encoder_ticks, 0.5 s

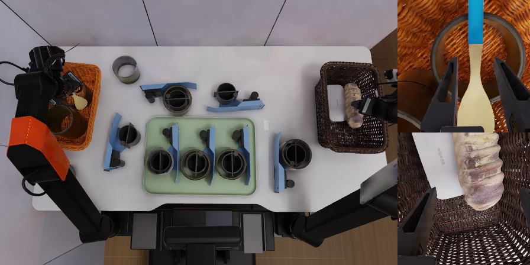R joints -27 113 -107 61 6 -12, 370 -496 133, 37 -10 -92, -24 -97 0, 75. L joints 8 123 -112 56 15 -34, 439 441 87, 28 30 -91, 71 -71 -2, 33. Camera 145 4 847, 20 1 -98, 1 -100 -1
1744,3335,826,2739,2120,1914,75,2144,3451,769,2682,2220,1664,33

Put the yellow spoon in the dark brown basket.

1741,3346,788,2770,2123,1911,76,2146,3435,843,2615,2216,1666,32
